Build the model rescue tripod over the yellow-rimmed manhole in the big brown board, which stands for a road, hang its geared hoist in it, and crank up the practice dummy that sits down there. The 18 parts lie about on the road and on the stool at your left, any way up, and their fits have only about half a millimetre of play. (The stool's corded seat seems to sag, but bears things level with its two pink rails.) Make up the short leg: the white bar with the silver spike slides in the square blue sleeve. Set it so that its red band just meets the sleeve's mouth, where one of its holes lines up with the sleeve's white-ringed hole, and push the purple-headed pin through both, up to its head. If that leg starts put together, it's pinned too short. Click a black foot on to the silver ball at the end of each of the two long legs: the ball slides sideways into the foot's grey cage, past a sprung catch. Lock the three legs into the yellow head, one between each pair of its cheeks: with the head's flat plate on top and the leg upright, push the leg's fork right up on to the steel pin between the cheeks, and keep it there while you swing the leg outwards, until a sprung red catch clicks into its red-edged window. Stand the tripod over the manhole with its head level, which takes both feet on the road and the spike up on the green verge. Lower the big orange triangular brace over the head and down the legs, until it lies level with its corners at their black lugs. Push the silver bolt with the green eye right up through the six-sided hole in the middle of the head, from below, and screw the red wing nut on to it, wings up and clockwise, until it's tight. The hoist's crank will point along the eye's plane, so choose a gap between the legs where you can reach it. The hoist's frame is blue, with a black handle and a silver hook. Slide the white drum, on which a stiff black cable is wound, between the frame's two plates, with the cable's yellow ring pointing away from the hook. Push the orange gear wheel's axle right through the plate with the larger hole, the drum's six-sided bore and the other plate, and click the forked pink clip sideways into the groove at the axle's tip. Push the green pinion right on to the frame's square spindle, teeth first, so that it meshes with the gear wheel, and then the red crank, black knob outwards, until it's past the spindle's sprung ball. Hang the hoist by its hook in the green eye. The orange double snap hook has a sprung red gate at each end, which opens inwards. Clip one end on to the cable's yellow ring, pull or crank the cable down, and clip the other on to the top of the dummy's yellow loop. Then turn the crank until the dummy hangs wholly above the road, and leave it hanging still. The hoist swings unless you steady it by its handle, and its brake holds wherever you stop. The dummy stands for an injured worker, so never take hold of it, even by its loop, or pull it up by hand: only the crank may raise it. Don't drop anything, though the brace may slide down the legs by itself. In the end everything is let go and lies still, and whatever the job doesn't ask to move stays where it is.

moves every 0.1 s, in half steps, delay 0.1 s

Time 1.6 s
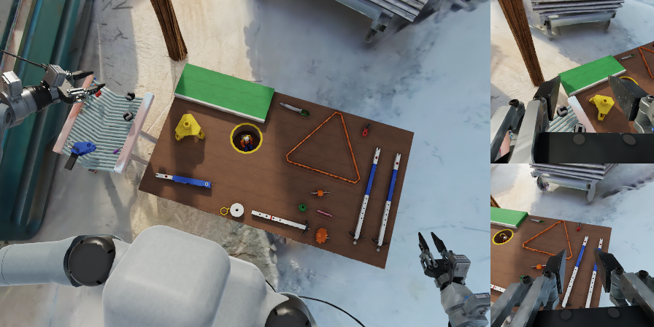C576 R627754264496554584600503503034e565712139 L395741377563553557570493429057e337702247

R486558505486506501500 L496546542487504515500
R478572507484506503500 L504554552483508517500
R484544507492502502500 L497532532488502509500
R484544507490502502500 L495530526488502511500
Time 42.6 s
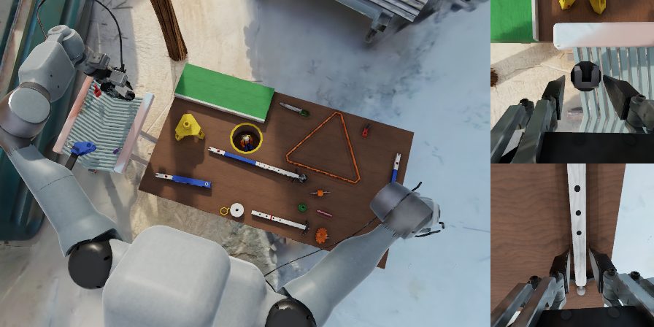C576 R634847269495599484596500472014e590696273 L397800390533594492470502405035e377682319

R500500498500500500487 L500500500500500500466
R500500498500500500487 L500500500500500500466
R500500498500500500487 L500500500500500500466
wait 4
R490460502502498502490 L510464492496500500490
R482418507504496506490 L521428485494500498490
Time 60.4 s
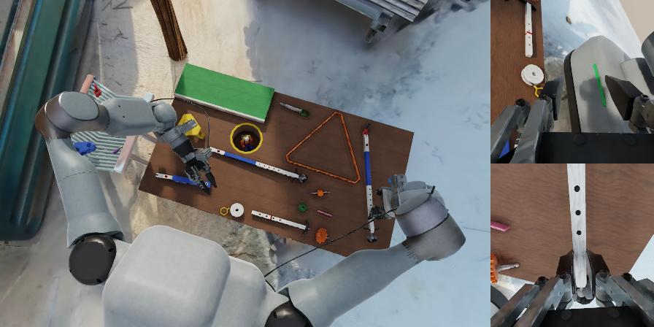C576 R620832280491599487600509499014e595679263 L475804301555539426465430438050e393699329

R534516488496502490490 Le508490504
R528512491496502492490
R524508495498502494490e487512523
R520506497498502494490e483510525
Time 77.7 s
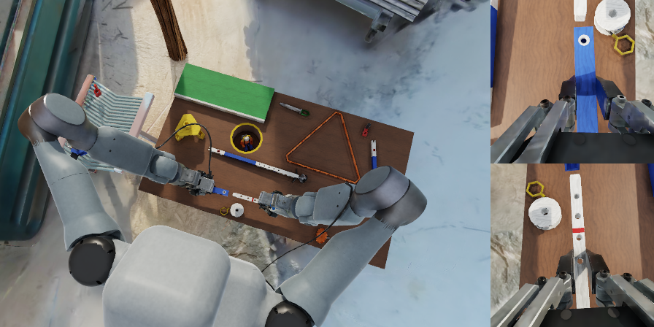C576 R515835297451585519526494596014e582685279 L474835309548588492473505404021e386695326

L504498504
L504498504
L504498504
L504498504
L504498504
L502498504
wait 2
R500496502500498500490
R498494504500496500490
R494492506
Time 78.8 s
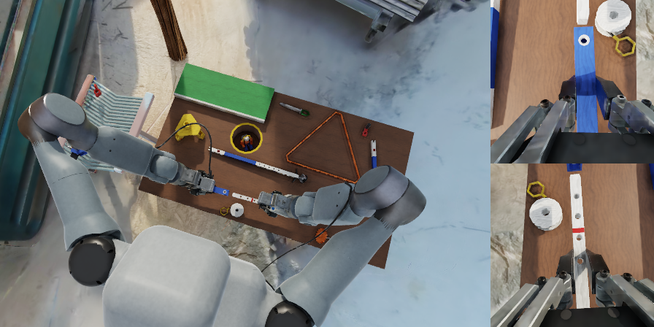C576 R515835297451585518525494597014e582685280 L474835309548587492473506404021e386695326

R492494506502496500490
R490496504
R490498502
R494498502
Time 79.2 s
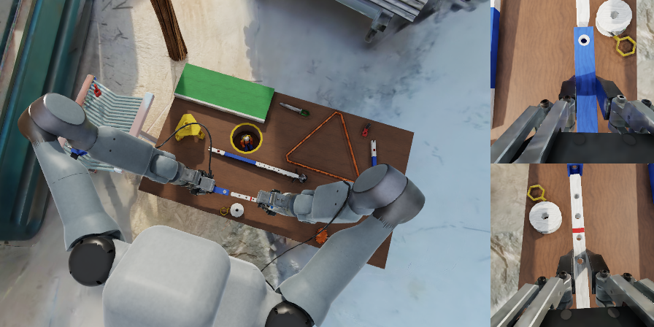C576 R514834298450585518524493597014e581684280 L474835309548587492473506404021e386695326

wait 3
R494500498
R488500501
R484498501
R484498501
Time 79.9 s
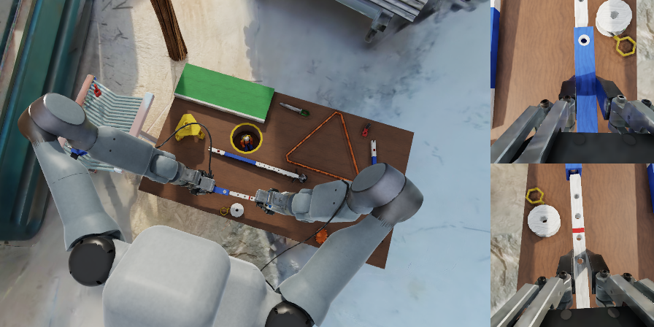C576 R512834299451585518524493597014e580684281 L474835309548587492473506404021e386695326

R486498501
R484500501
R484500501
R484498501
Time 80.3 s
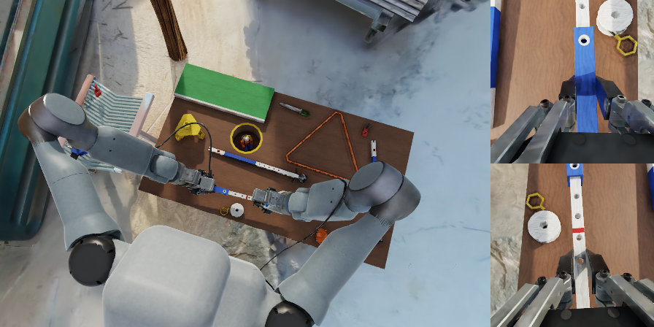C576 R510834299451585518524493597014e579685282 L474835309548587492473506404021e386695326

R486498501
R484498501
R484500501
R484500503
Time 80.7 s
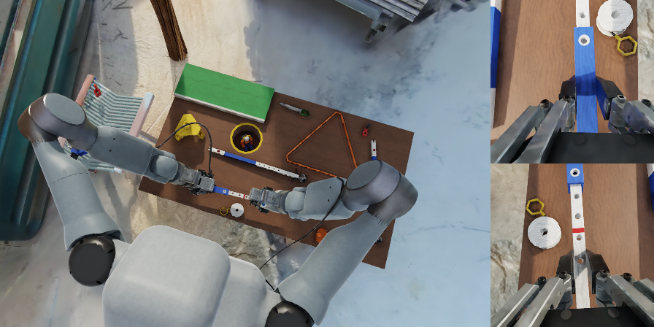C576 R507834300451585518524493597014e578685283 L474835309548588492473506404021e386695326

R482498503
R480496505 L504498498
R478496505e504508498 L506498498
R474494505e506508498 L508496498
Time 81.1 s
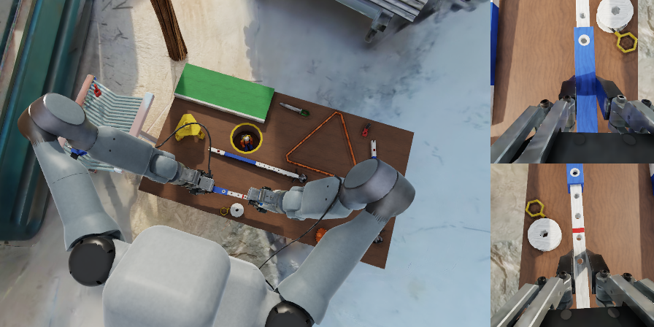C576 R506835300452586517524494597014e577686284 L473836310547588492474506404021e386695326

R472492507 L510496498
R500500500500500500490 L512494497
R500500500 L512494495
L512494495
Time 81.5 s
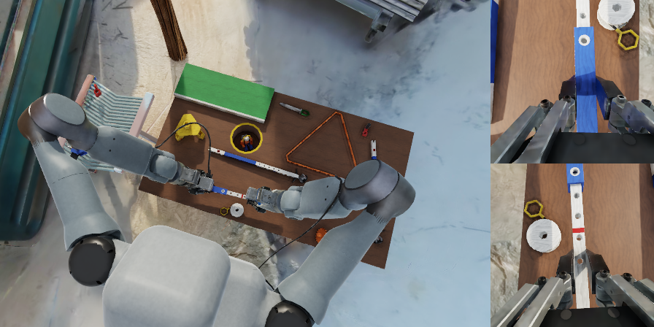C576 R506835300453586517524494597014e578687283 L472836310547588493474506404021e386695326

R496498500 L512494495
R496498500 L512494495
R498498500500498504490 L512494495
R498498500502498506490 L510494496
R498498502502498506490 L508496498
R502500500500498506490
R498498502
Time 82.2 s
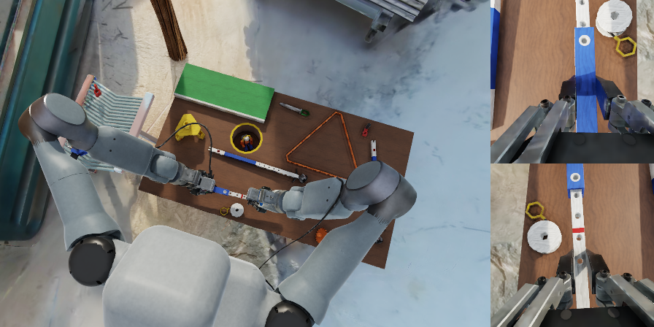C576 R506835300449584517523494597014e579687283 L475835309548587492473506404021e386695326

R492498502 L496502500
R486498505 L494502500
R482498505 L496502500
R482496507
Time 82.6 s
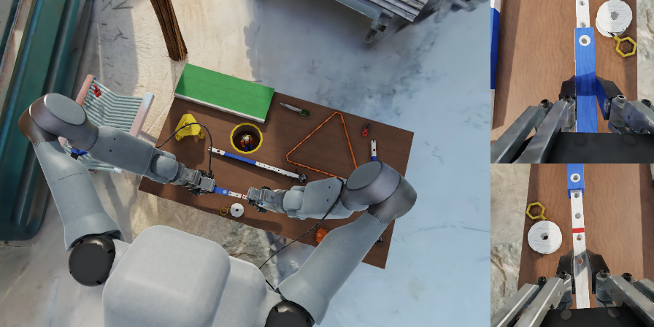C576 R505835300449585517523494597014e578688283 L474835309548588492473506404021e386695326

R480496507
R478494507
R476494507
R476494507
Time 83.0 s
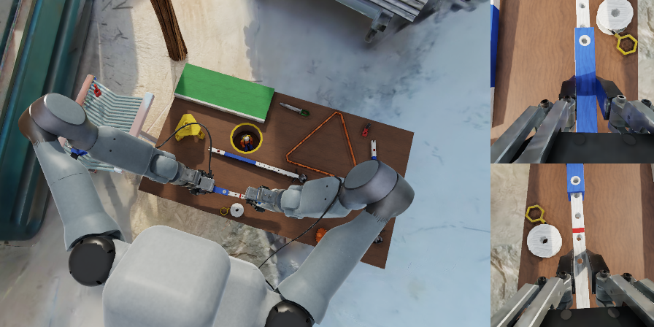C576 R504835301450585517523494597014e578688284 L474836309547588492474506404021e386695326

R474492507e504508498
R474492507e506508498 L504498498
R472492507 L506496498
R470490507 L506496498
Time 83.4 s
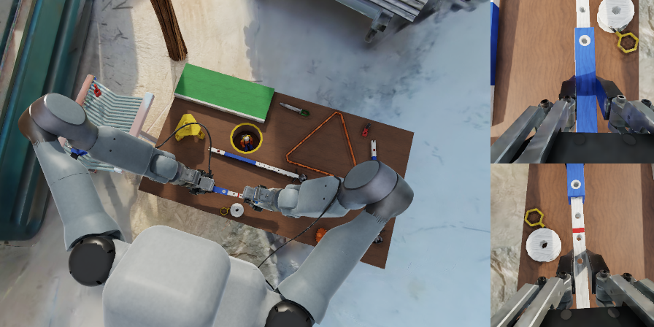C576 R502836301450585517523494597014e578689284 L473836310547588492474506404021e386695326

R472490507 L506496498
R472490507 L506496498
R470490507 L506496496
R470490507e504510498 L506496496
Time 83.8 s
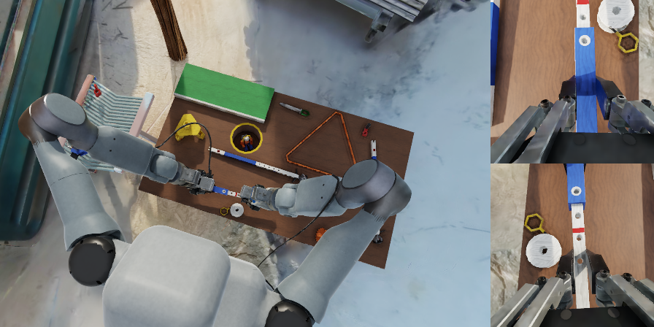C576 R500836302450585517523494597014e577690284 L473836310547588492474506404021e386695326

R470490507e506512498 L506496496
R470490507 L506496496
R476492505 L502498498
R480494505
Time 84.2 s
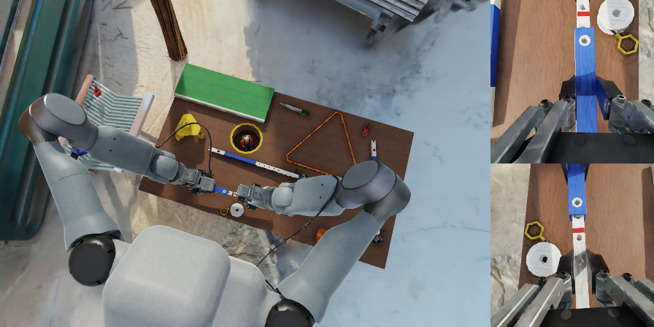C576 R497835303450585517523494597014e577691284 L474836310547588492474506404021e386695326

R484494503
R486494503
R488494503
R488494503
R488494503
R488492503
R488494503
R488494503 L504498498500500500508
R488494503 L506498498
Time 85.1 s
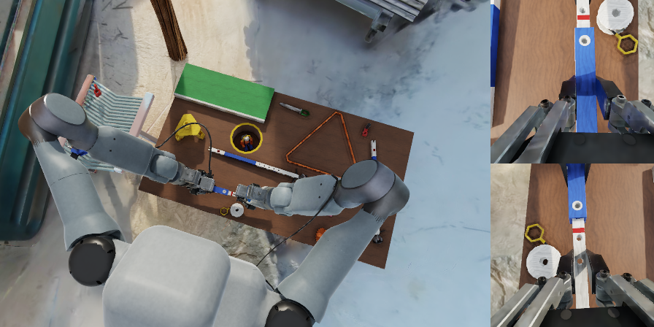C576 R496835303450585517523494597014e577691285 L474836309547588492474506404021e386695326

R488494503 L508498496
R492494500 L504500496
R496496500 L500502498
L498504500
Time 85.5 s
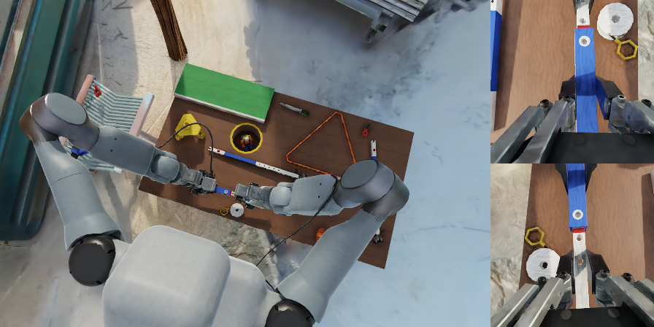C576 R495835303449584517523494597014e577691285 L475835309548587492474506404021e387695326

L496504500
L494504500
L494504500
L494504500
L494504500
L494504500
L496504500
L496504500
L496502500
L496502502500500502516
L496502502500500502516
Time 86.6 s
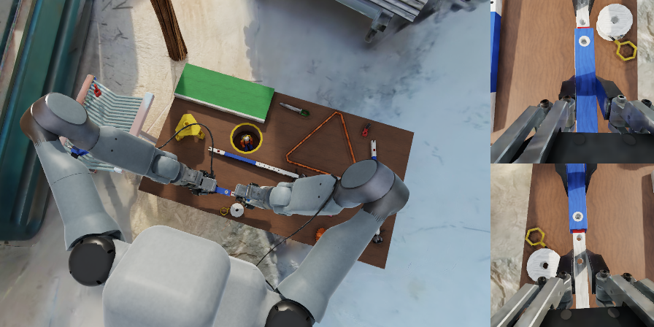C576 R494834303448584517523494597014e577691285 L475835309548587492473506404025e387695326

R504504498 L498502502500500500512
R506506496 L498502502
R506506498 L498502504
R506506498 L496502504
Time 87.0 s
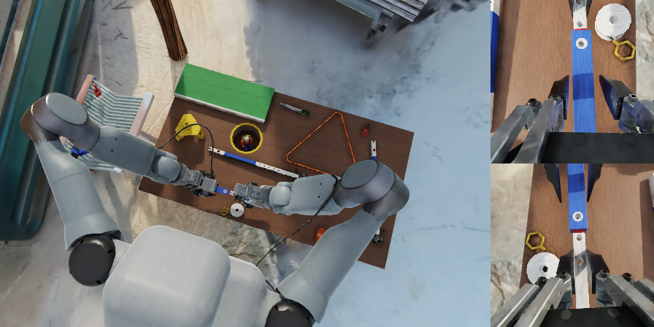C576 R494833304448583517523494597014e577691285 L475835308548587492473505404036e387696326

R506506498 L496502506
R506506498 L498502506
R506506498 L498500506
R504504498 L498500506
R504504498 L498500506
L498500506
L498500506
L498500506
L498502504
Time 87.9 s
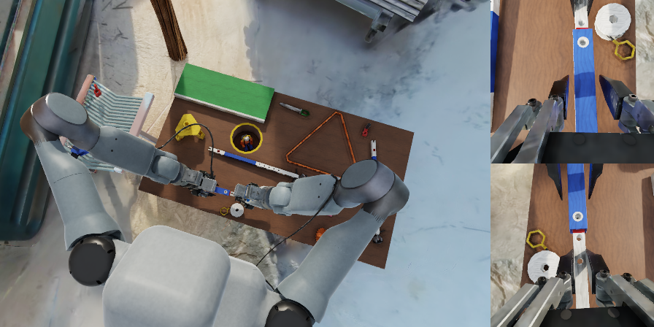C576 R494834303448584517523494597014e577691285 L475835309548587492473506404036e387696326

hold
hold
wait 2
L484474503
L470448503
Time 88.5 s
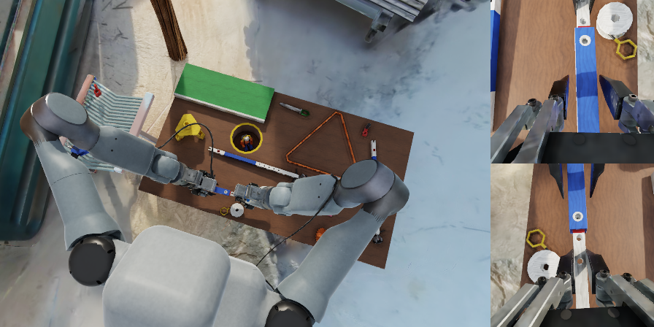C576 R494834303448584517523494597014e577691285 L473832309548588492474506404036e384693324

L472440505
L488466499
L498488498
R523506519496504498490 L500498496
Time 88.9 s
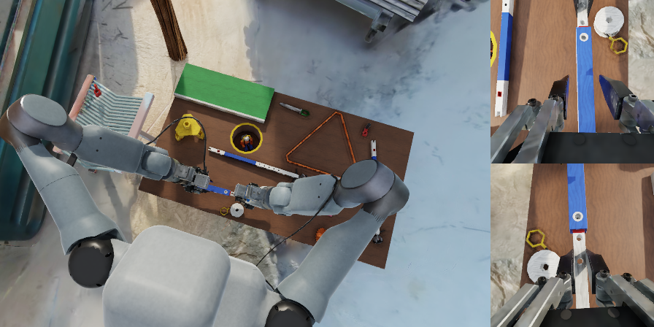C576 R494834303448584517523494597014e577691285 L470827310548587492474506404036e380688321

R542512534494506496490
R550510544496506496490e517500487
R531504529e515502487
R523504523498504498490
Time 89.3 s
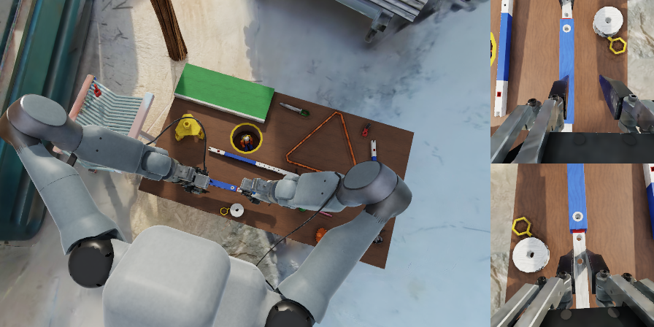C576 R502836309451586516526497597014e578691284 L470826310548587492474506404036e380688321

R519504517
R521504521498502498490
R517502519
R515502515498502500490
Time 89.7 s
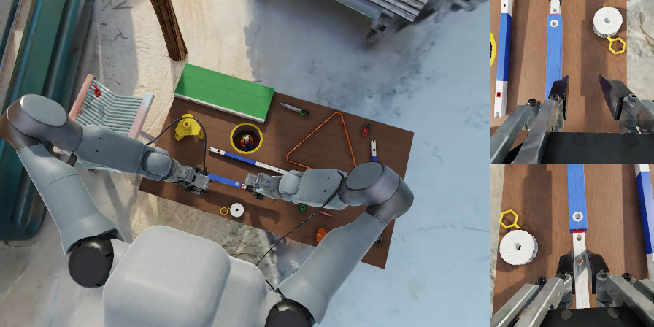C576 R506838312452587514527499596014e579691283 L470826310548587492473506404036e380688321

R513502513
R510500510498502500490
R508502508
R508502508
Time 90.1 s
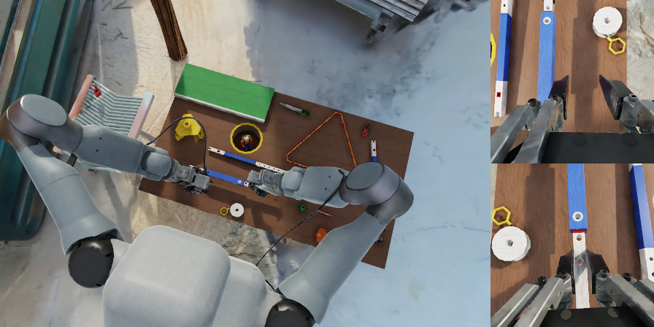C576 R508838314453587514528500596014e579691283 L470826310548587492473506404036e380688321

R510502508498502500490
R508500506
R504500504
hold
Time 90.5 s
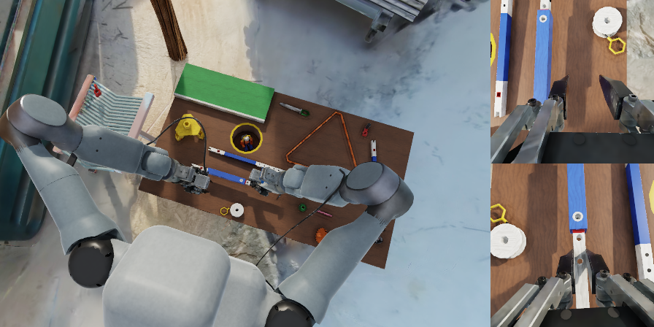C576 R509838315453587513528501596014e579692283 L470826310548587492473506404036e380688321

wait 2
R500504500
R500508500
R500512500
R500514500
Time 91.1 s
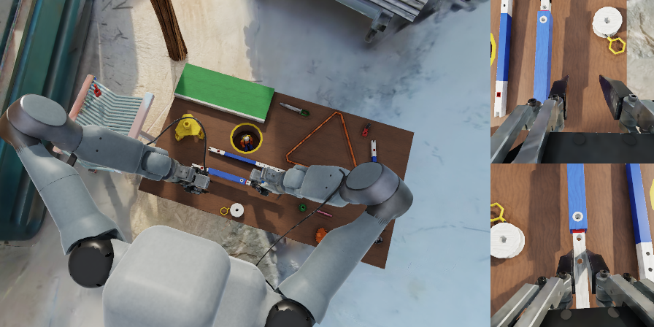C576 R509840314453587513529501596014e579693283 L470826310548587492473506404036e380688321

R500514500
R500514502
R500512502
R500510502
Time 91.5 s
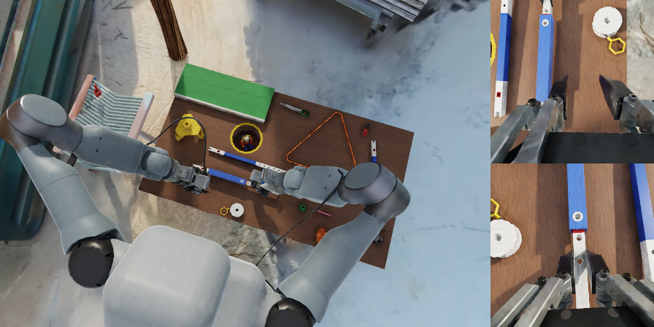C576 R509843314453587513529501596014e579695284 L470826310548587492473506404036e380688321

R498508500
R498508500
R498508500
R500510502
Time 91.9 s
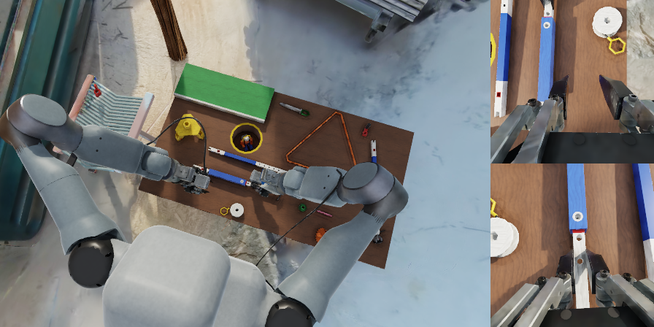C576 R509844314453587513529501596014e578697284 L470826310548587492473506404036e380688321

R500510502
R498510500
R498508500
R500510500
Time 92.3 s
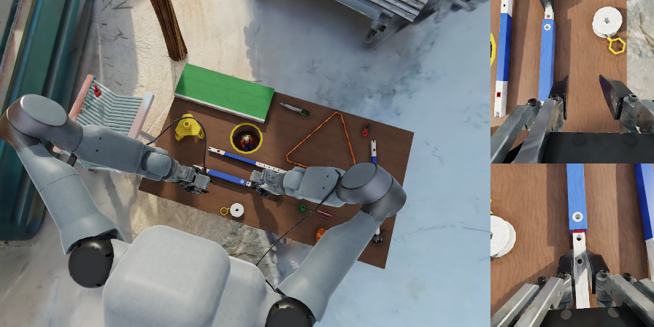C576 R509846315452587513529501596014e578698284 L470826310548587492473506404036e380688321

R500500500
R500500500
R500498500
R500496498
hold
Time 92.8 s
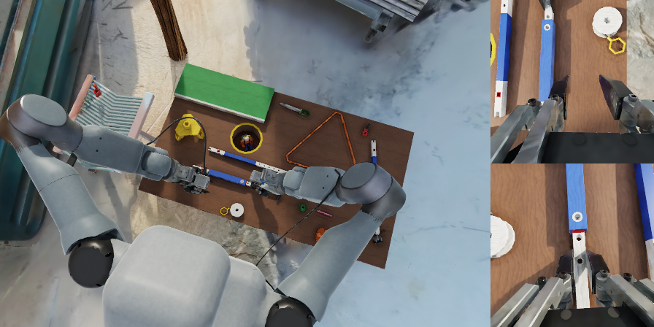C576 R509846315452587513528501596014e578698284 L470826310548587492473506404036e379688321

hold
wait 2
L464476510500488496495
L431452517500476490495
L415442520497468488500
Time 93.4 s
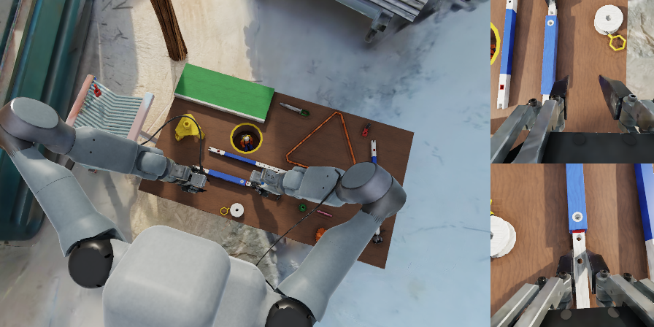C576 R509845315452587513528501596014e578698284 L463822312551586496481506402033e369687311

L417440520497468486500
L427450521499472488500e370540318
L439460519500476490500e426504375
L451462520499478488500
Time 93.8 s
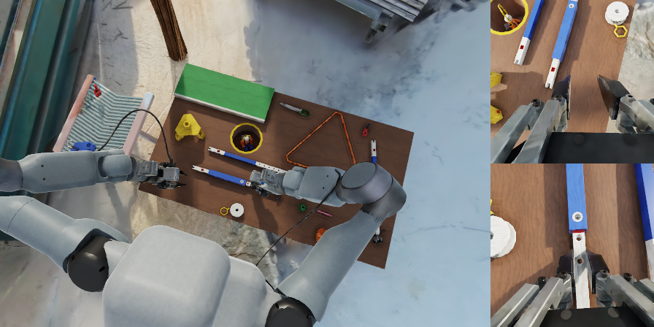C576 R509845315452587513528501596014e578698284 L448813314557582505501505400032e348683287

L435464523500476492500
L423472519500476494500
L429474517500478494500
L427476519498478494500
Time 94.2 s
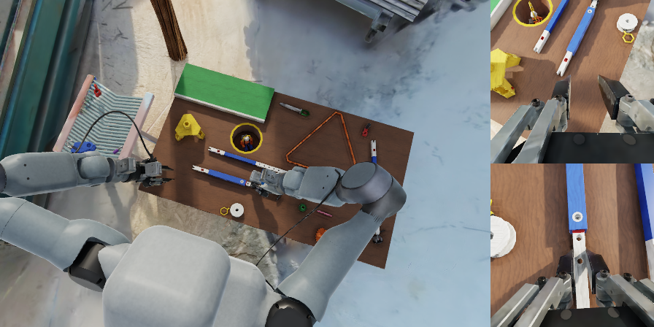C576 R509845315452587513528501596014e578698284 L436806318562577514517504402032e351668283

L427476521498476494500
L427478521500476494500
L427480519500478494500
L423480521500476494500
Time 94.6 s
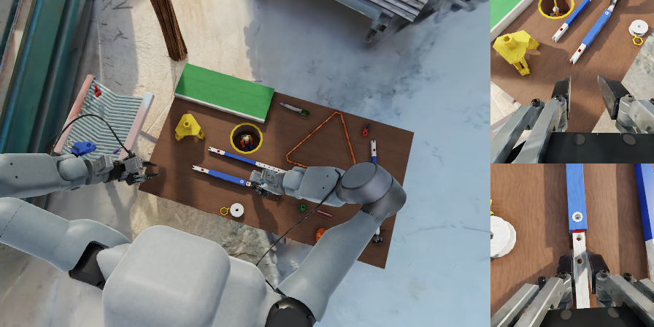C576 R509845315452587513528501596014e578698284 L423801321563574523533501406032e355659281

L425480521500476494500
L425482519500476492500
L423482521500476492500
L423484521500478494500e486496463
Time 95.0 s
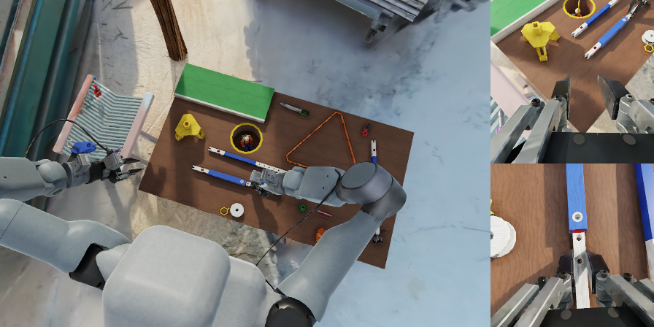C576 R509845315452587513528501596014e578698284 L409797325563570533549497413032e356655278

L425486521500478494500e480502455
L427488525500476492500
L431490521500478494500
L453494514500486498500e484506467
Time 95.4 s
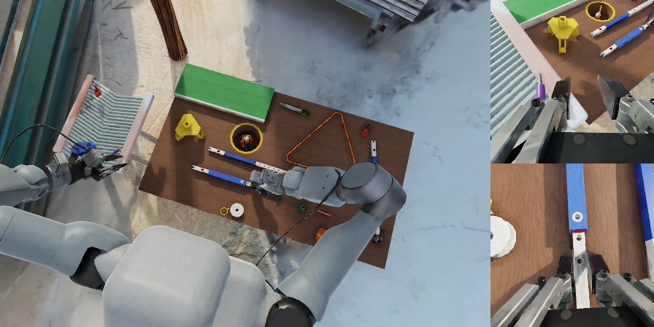C576 R509845315452587513528501596014e578698284 L396794328561567542561493421032e353655272

L462496512500490498500e480510461
L467494516502488496500
L463496514502488496500
L470496509502490496500
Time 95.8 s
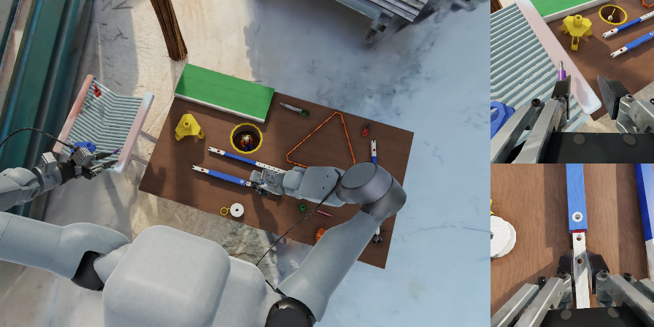C576 R509845315452587513528501596014e578698284 L390793330560566546567491426032e351657267

L474498509500492498500e487510469
L480498507e484512463
L482496509502496500500
L484498507502496500500
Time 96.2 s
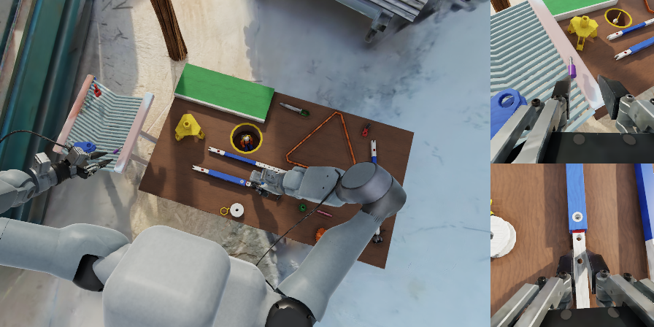C576 R509845315452587513528501596014e578698284 L386793330559565548569490429032e349658263

L486498505500494498500
L486498507e491510474
L484498507502496500500e489512470
L488496509
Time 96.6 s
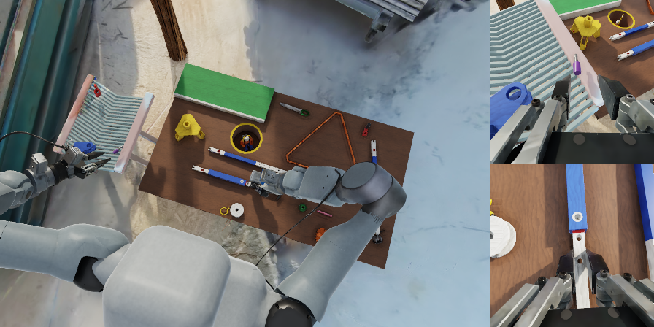C576 R509845315452587513528501596014e578698284 L384793331558564549571489431032e348659261

L492498504
L494500502
L494500502
L496500502
L496500502
L496500502
L496500502
L496500502
L496500502
hold
